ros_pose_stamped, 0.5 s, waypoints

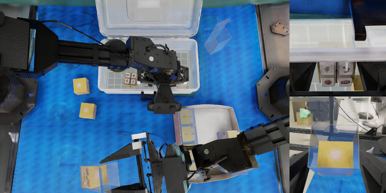R -215 84 225, -16 99 2, 99 16 3, 51. L 51 -41 31, 6 2 -100, -1 100 2, 41. Camera -138 10 678, 20 0 -98, 1 -100 0
right_pose: {position: {x: -0.2151, y: 0.0840, z: 0.2251}, orientation: {x: -0.445, y: -0.542, z: -0.470, w: 0.536}}
right_gripper: {position: 0.0506}
left_pose: {position: {x: 0.0512, y: -0.0413, z: 0.0310}, orientation: {x: -0.003, y: 1.000, z: 0.011, w: 0.029}}
left_gripper: {position: 0.0414}

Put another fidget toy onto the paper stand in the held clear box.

right_pose: {position: {x: -0.2151, y: 0.0841, z: 0.2252}, orientation: {x: -0.446, y: -0.542, z: -0.471, w: 0.535}}
right_gripper: {position: 0.0397}
left_pose: {position: {x: 0.0432, y: 0.0002, z: 0.2373}, orientation: {x: -0.157, y: 0.985, z: -0.060, w: 0.044}}
left_gripper: {position: 0.0304}
